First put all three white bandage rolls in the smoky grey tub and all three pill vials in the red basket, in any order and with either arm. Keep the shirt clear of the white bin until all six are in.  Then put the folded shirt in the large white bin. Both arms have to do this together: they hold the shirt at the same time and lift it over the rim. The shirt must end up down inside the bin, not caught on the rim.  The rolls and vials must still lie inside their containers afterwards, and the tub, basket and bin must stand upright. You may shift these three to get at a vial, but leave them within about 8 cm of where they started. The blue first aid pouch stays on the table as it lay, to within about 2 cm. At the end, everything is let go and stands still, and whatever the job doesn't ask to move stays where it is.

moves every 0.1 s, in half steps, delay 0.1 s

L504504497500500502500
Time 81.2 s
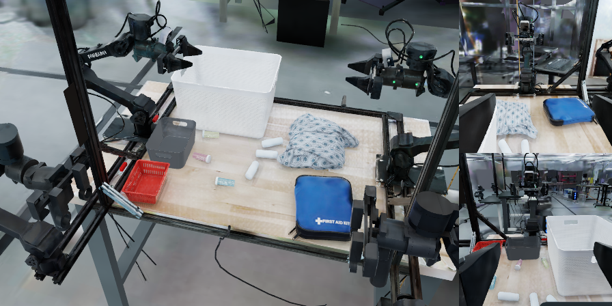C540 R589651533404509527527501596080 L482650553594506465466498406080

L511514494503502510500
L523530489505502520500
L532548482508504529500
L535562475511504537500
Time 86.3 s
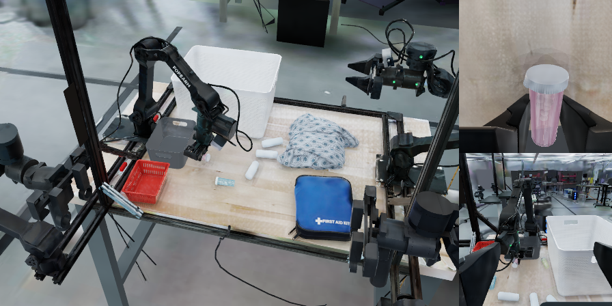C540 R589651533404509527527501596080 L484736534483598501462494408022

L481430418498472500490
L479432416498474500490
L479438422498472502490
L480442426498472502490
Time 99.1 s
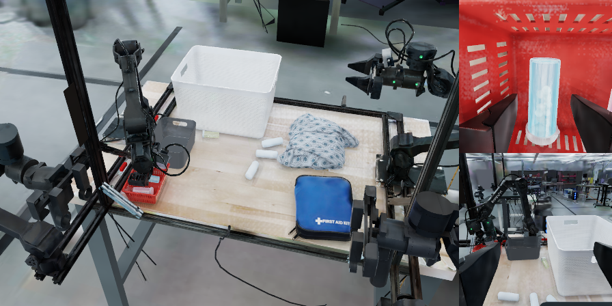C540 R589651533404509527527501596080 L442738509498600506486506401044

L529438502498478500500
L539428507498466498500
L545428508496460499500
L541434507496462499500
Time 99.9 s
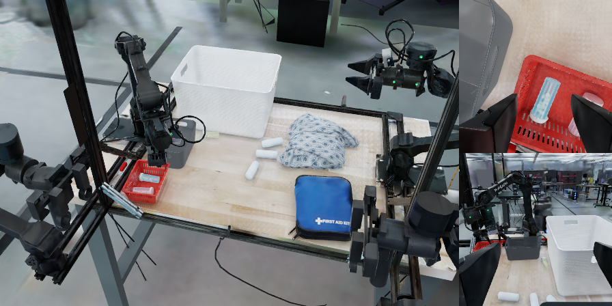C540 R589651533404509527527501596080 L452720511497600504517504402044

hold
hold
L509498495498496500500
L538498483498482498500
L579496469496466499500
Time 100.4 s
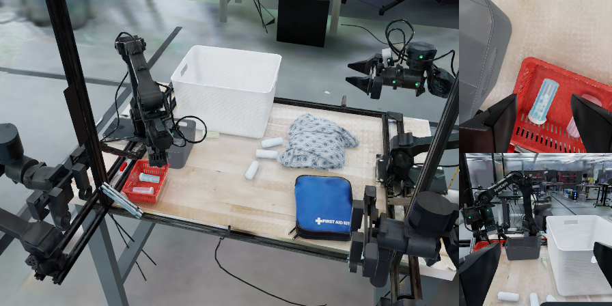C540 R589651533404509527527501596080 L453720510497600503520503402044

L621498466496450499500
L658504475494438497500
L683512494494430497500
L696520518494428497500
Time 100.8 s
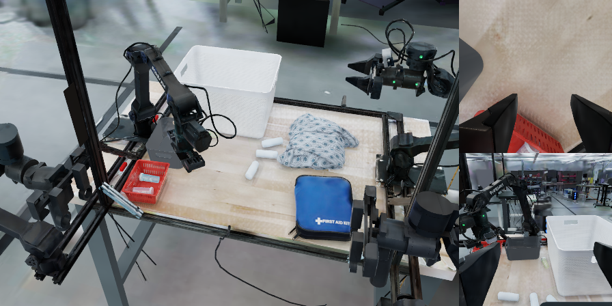C540 R589651533404509527527501596080 L483721505499600498558499419044

L695528543494428497500
L682534566496434497500
L653534574496442497500
L614528569496456497500
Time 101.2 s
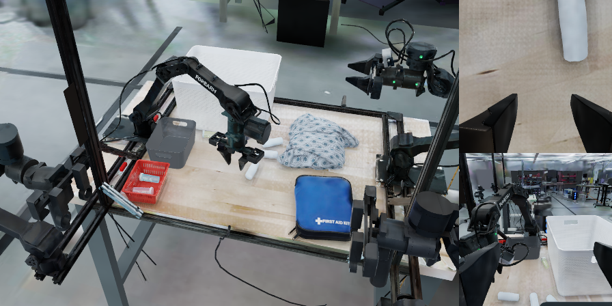C540 R589651533404509527527501596080 L518728517503600495589495454044

L565518546498474498500
L527508519500490500500
L504502501
hold
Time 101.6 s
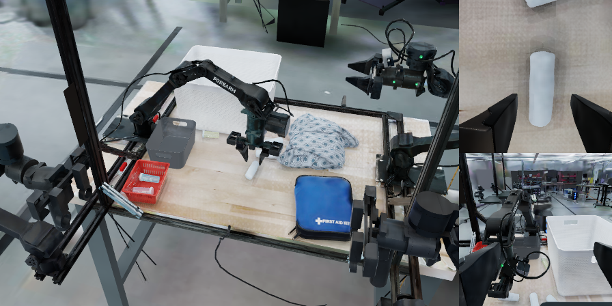C540 R589651533404509527527501596080 L526731522504600495593494465044

hold
hold
L500520498
L501556496500502500500
L499568494
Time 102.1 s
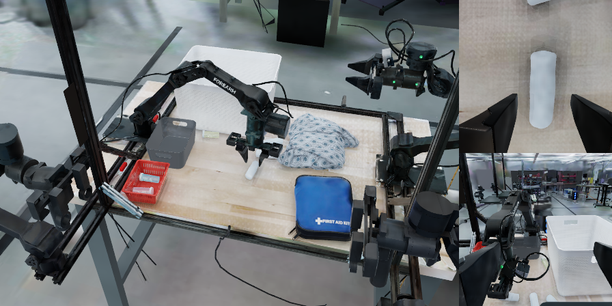C540 R589651533404509527527501596080 L526735522505600495593494464044

L498540498
L498510498
hold
hold
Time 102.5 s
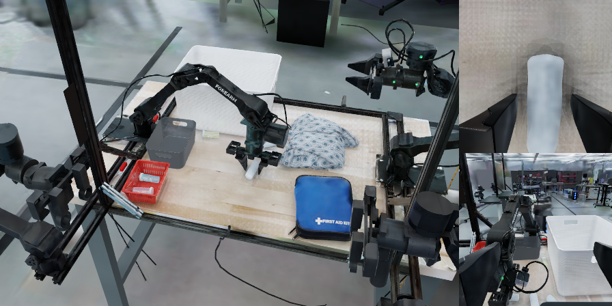C540 R589651533404509527527501596080 L526740522504600495593494464044

hold
hold
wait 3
L502500500502500500460
L500500500500500500460
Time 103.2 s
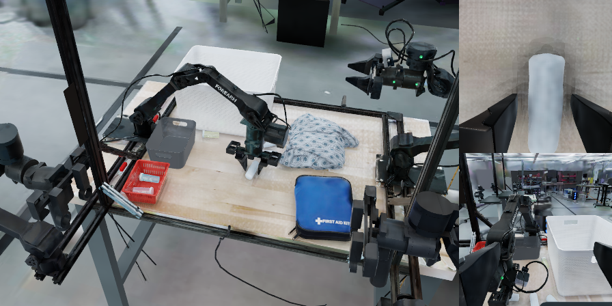C540 R589651533404509527527501596080 L526740521504600495593494464031

L500500498500500500469
L500500502500500500482
L502500502500500500482
L500500500500502500482
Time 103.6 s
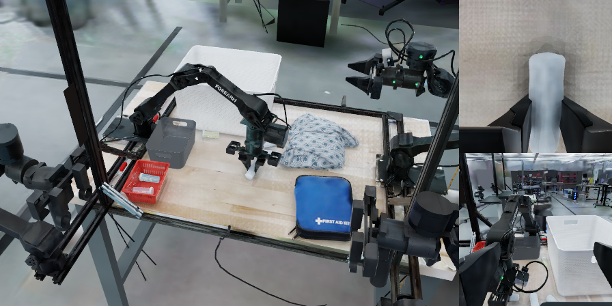C540 R589651533404509527527501596080 L526740522504600495593494464019

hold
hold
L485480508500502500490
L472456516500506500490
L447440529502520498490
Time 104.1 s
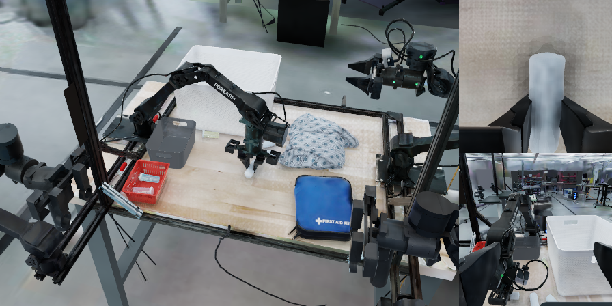C540 R589651533404509527527501596080 L525738522504600495593494463019

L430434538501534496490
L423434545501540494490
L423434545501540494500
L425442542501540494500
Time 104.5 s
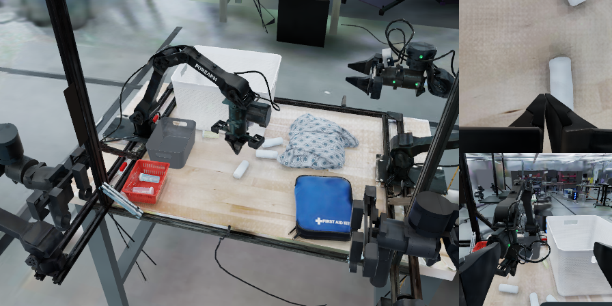C540 R589651533404509527527501596080 L511724530506600494582492443000

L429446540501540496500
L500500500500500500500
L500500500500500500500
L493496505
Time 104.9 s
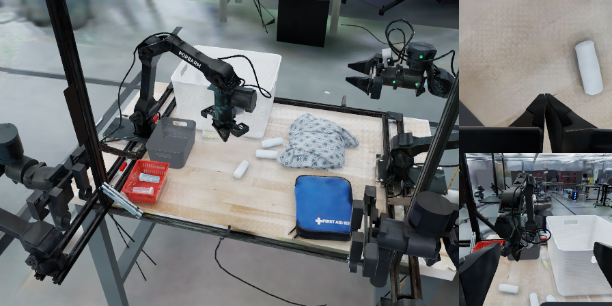C540 R589651533404509527527501596080 L504718534507600493572490432000

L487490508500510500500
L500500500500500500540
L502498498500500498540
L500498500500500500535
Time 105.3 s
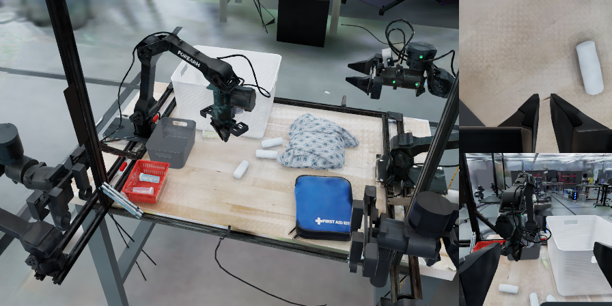C540 R589651533404509527527501596080 L503717535507600493570490430029

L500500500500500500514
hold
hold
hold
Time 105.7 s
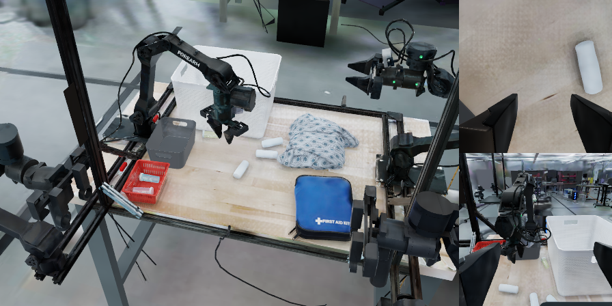C540 R589651533404509527527501596080 L503717535507600493570490430043

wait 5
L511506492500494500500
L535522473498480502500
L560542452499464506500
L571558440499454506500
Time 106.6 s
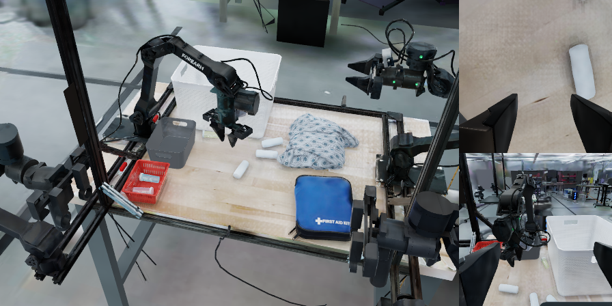C540 R589651533404509527527501596080 L509721530506600494579492439043

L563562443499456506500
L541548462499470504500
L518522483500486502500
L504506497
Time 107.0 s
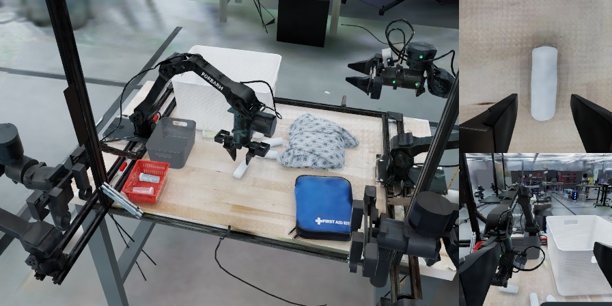C540 R589651533404509527527501596080 L517731522504600495591494458043

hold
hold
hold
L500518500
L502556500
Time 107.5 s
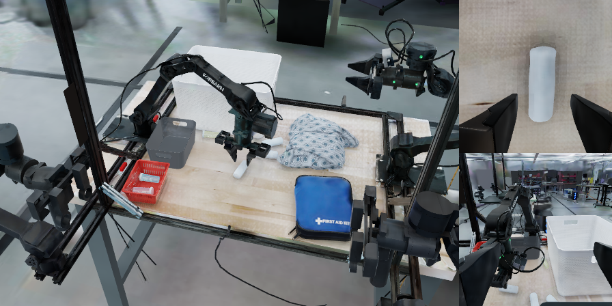C540 R589651533404509527527501596080 L517731522504600495591495458043

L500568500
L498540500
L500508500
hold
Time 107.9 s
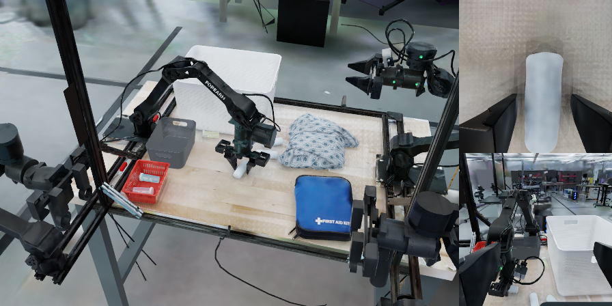C540 R589651533404509527527501596080 L517740522504600495591495458043

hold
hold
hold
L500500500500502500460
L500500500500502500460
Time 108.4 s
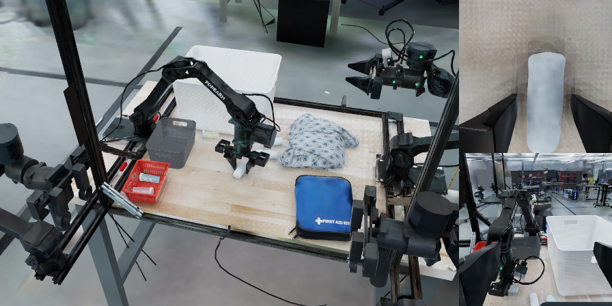C540 R589651533404509527527501596080 L517740522504600495591495458030

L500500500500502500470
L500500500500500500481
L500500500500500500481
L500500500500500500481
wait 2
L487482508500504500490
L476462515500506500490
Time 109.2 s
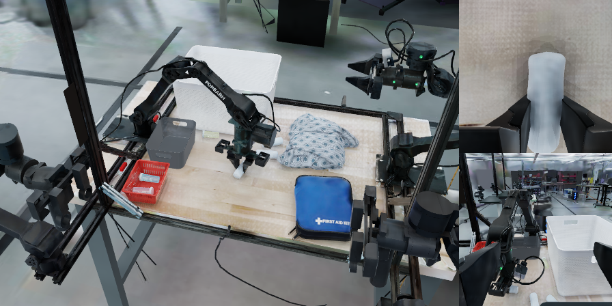C540 R589651533404509527527501596080 L516739523504600495590494457020

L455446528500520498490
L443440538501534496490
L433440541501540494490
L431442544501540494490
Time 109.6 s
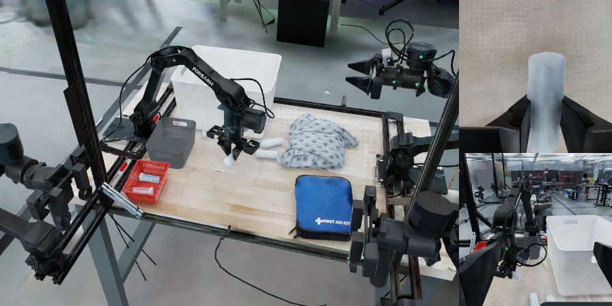C540 R589651533404509527527501596080 L508729528505600494582493443020

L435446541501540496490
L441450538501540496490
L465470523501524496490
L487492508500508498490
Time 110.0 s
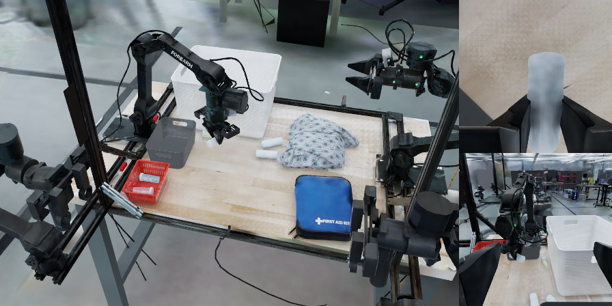C540 R589651533404509527527501596080 L495718536506600493562490422020

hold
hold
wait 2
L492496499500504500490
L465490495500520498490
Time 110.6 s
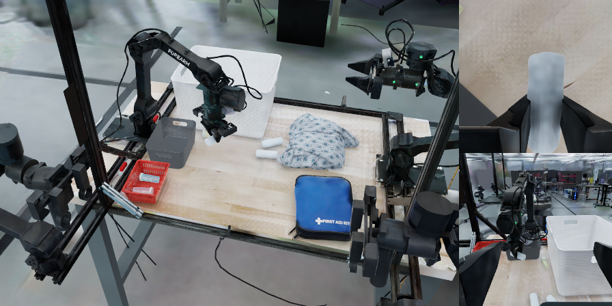C540 R589651533404509527527501596080 L495717537507599493562490422020

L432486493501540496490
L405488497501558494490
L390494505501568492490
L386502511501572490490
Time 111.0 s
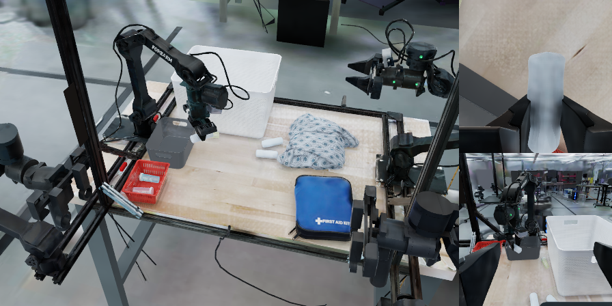C540 R589651533404509527527501596080 L479715536508599490530488405020

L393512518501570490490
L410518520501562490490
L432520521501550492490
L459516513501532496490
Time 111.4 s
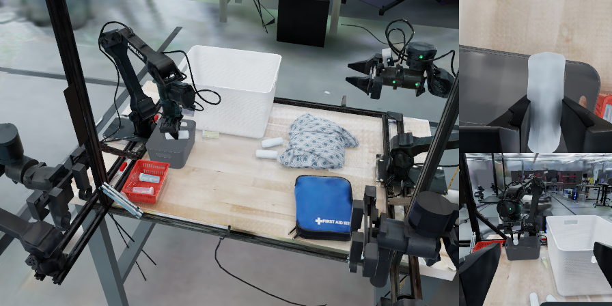C540 R589651533404509527527501596080 L463717538509599486490487401020

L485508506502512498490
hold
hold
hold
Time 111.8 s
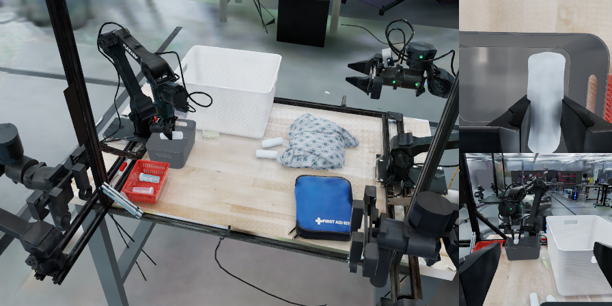C540 R589651533404509527527501596080 L459718539510598485481487403020

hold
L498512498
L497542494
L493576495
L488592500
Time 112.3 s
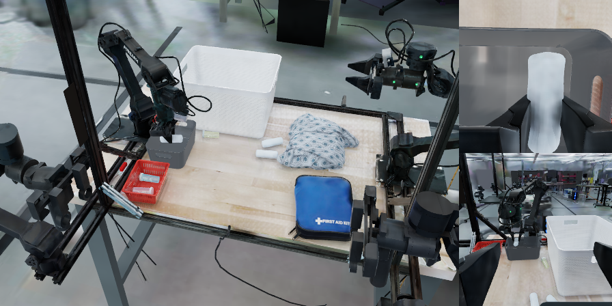C540 R589651533404509527527501596080 L459726539510598485481487403020

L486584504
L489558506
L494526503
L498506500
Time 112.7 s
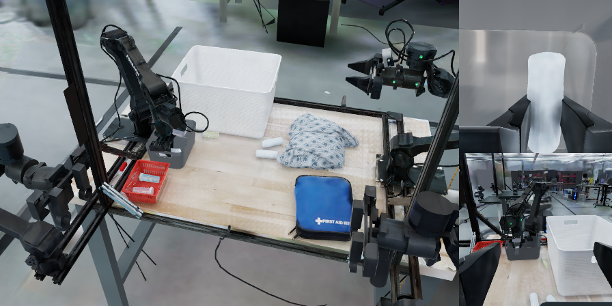C540 R589651533404509527527501596080 L456738540510598485481487403020

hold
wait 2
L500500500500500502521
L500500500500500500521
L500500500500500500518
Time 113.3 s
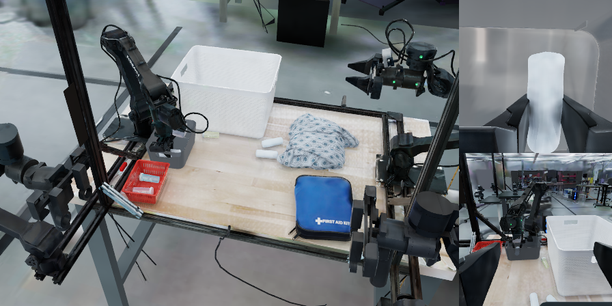C540 R589651533404509527527501596080 L456738540510599486481488403030

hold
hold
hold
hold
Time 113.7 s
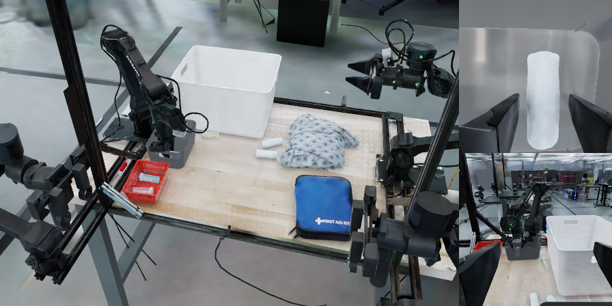C540 R589651533404509527527501596080 L456738540510599486481488403040

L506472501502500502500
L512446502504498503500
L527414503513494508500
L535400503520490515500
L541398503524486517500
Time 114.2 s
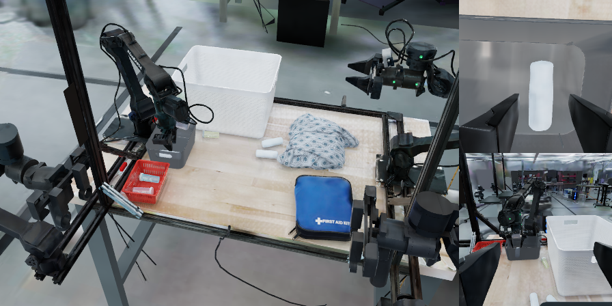C540 R589651533404509527527501596080 L461723540504600494486494401040

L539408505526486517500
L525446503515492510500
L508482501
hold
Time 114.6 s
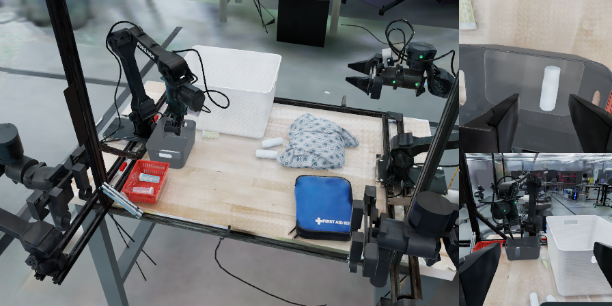C540 R589651533404509527527501596080 L466711541496600506492505400040

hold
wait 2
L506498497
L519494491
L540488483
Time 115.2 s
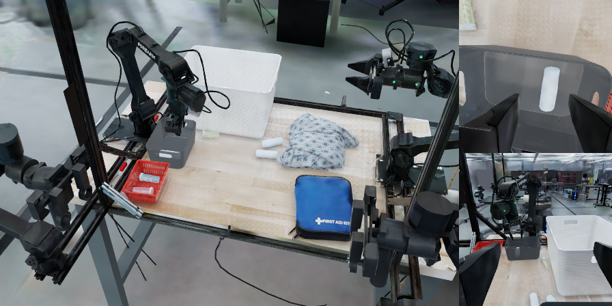C540 R589651533404509527527501596080 L467711540496600506492505400040

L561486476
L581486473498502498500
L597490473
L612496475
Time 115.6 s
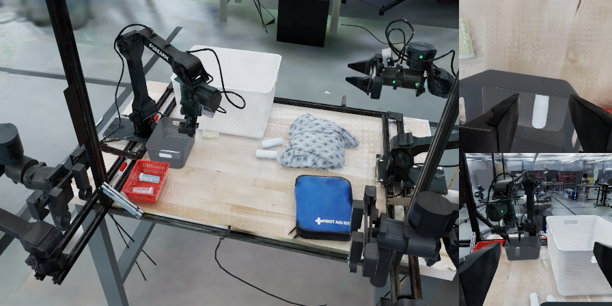C540 R589651533404509527527501596080 L483708535496600504491504400040

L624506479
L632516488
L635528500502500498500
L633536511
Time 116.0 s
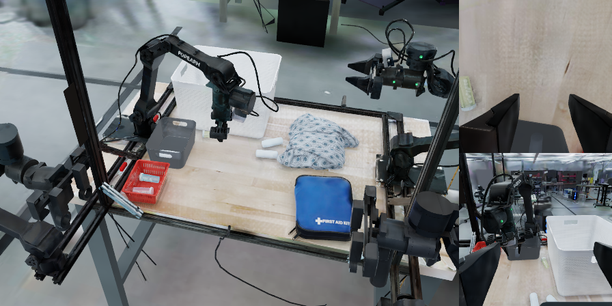C540 R589651533404509527527501596080 L506711532496600504491504400040

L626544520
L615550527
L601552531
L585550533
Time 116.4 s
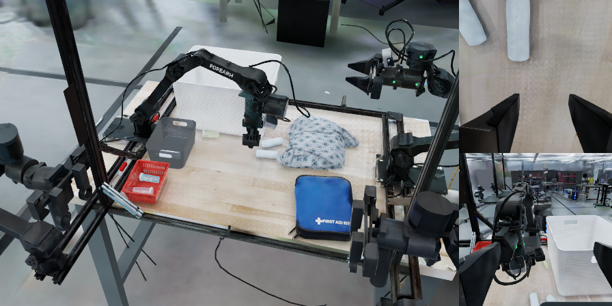C540 R589651533404509527527501596080 L532722537497600504492504400040

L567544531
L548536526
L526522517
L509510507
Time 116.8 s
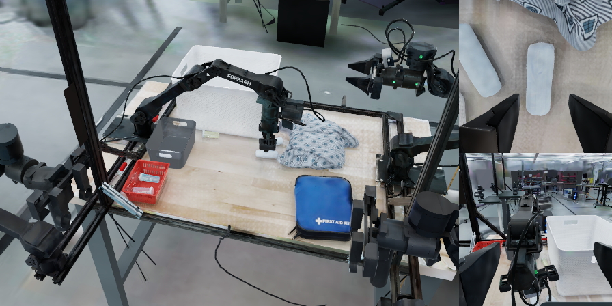C540 R589651533404509527527501596080 L542730543496600504492504400040

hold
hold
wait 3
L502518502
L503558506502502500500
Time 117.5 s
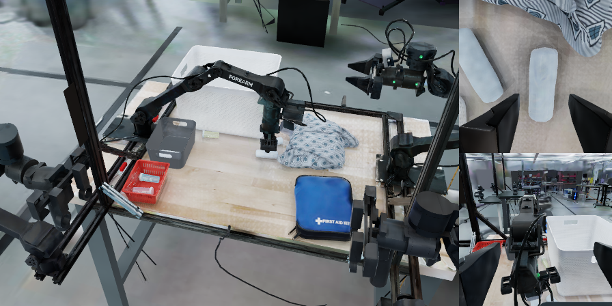C540 R589651533404509527527501596080 L543731543496600504492504400040

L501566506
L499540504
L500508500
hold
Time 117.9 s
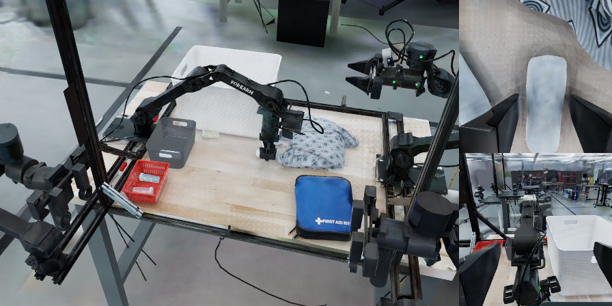C540 R589651533404509527527501596080 L543740544497600505491505401040

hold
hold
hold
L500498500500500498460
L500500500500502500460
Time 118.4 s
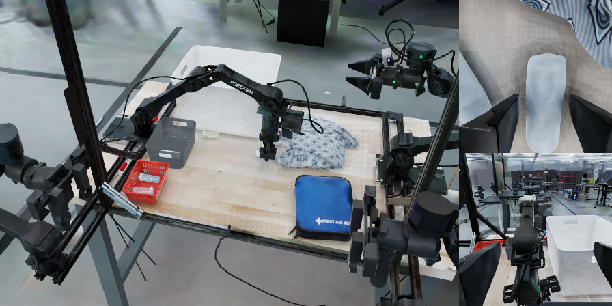C540 R589651533404509527527501596080 L542739544497600505491505401027

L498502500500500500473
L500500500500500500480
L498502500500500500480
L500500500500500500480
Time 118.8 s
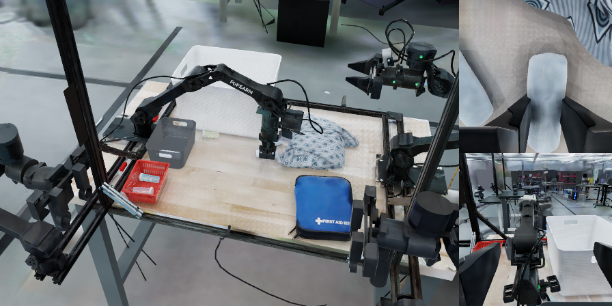C540 R589651533404509527527501596080 L542740544497600505490505401021

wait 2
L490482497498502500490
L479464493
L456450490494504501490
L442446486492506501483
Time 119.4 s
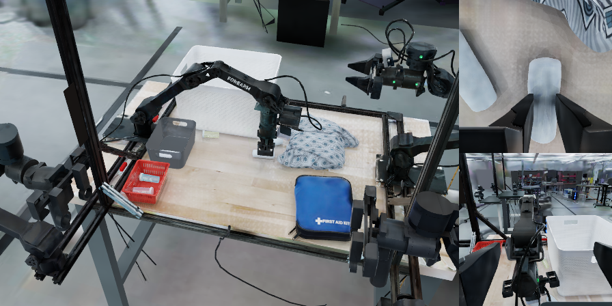C540 R589651533404509527527501596080 L538733543497600504489504401000

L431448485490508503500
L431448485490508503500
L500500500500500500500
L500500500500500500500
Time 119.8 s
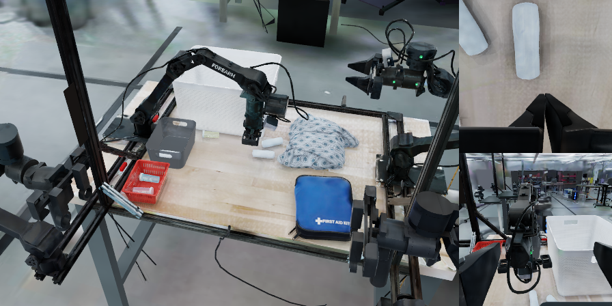C540 R589651533404509527527501596080 L529725539496600498485498401000

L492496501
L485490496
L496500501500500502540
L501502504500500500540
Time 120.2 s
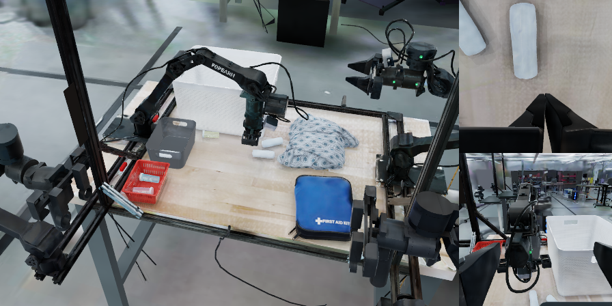C540 R589651533404509527527501596080 L529725540496600498485498401009

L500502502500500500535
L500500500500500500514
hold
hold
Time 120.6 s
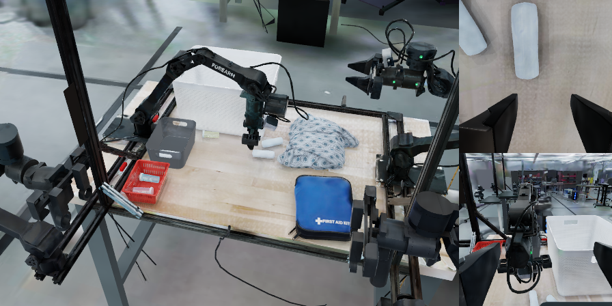C540 R589651533404509527527501596080 L529725540496600498485498401043

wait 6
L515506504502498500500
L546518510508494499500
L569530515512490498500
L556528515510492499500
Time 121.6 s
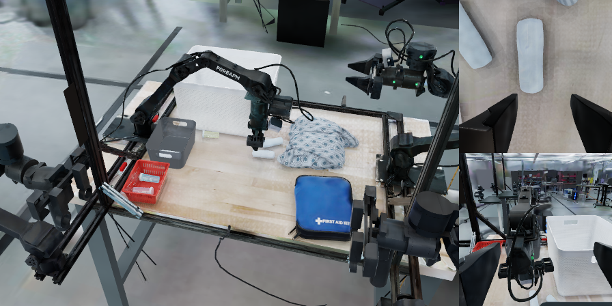C540 R589651533404509527527501596080 L536728542497600503488502401043

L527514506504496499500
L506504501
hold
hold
